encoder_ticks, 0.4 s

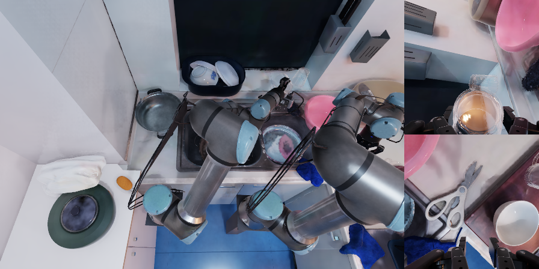R joints -130 -100 -102 -79 79 -180, 254 -670 120, -27 -4 -96, -61 -77 20, 36. L joints -124 -128 -98 27 85 -99, 591 -372 181, 74 -59 -32, -36 5 -93, 68. Camera -168 42 1004, 48 1 -87, 4 -100 1
571,915,892,1149,2942,4,36,640,594,932,2357,3018,919,68

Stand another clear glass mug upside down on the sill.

501,920,766,1410,2920,-83,36,619,471,1239,2032,3160,492,27
